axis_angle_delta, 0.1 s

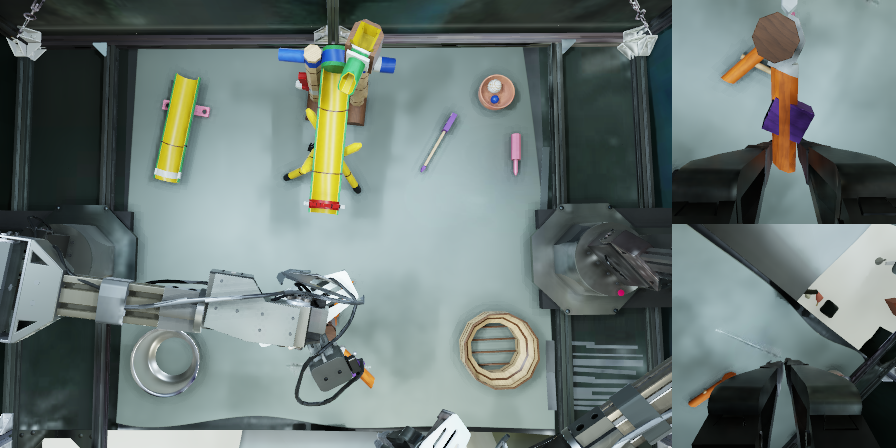R -269 -72 173, -8 47 -88, -60 68 42, 0. L -53 44 137, 3 1 -100, -46 89 0, 15. Camera 3 -2 854, 7 0 -100, 0 -100 0

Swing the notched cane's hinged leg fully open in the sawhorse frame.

right position: 1.8 1.8 -0.2; rotation: -0.05 -0.99 0.09 10.6
left position: 0.0 0.0 0.0; gripper: 0.0
